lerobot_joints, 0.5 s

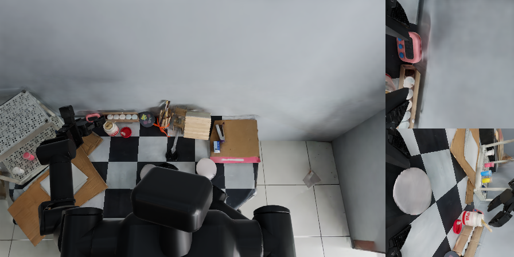R joints 1 -14 53 -79 2 -1 10, 256 159 24, 38 81 -44, 91 -42 0, 81. L joints -9 32 8 -79 32 45 -16, 525 440 85, 70 -13 -70, 3 -97 22, 82. Camera 41 -38 1322, 33 1 -95, 0 -100 -1
{"right_j1.pos": 1.1, "right_j2.pos": -13.7, "right_j3.pos": 53.4, "right_j4.pos": -78.7, "right_j5.pos": 1.9, "right_j6.pos": -1.2, "right_j7.pos": 10.3, "right_grip.pos": 98, "left_j1.pos": -8.6, "left_j2.pos": 31.7, "left_j3.pos": 8.4, "left_j4.pos": -78.6, "left_j5.pos": 31.8, "left_j6.pos": 44.7, "left_j7.pos": -16.4, "left_grip.pos": 100}

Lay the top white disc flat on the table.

{"right_j1.pos": -1.3, "right_j2.pos": -12.0, "right_j3.pos": 55.4, "right_j4.pos": -70.6, "right_j5.pos": 0.8, "right_j6.pos": -6.8, "right_j7.pos": 9.4, "right_grip.pos": 100, "left_j1.pos": -8.6, "left_j2.pos": 31.7, "left_j3.pos": 8.4, "left_j4.pos": -78.6, "left_j5.pos": 31.8, "left_j6.pos": 44.7, "left_j7.pos": -16.4, "left_grip.pos": 100}
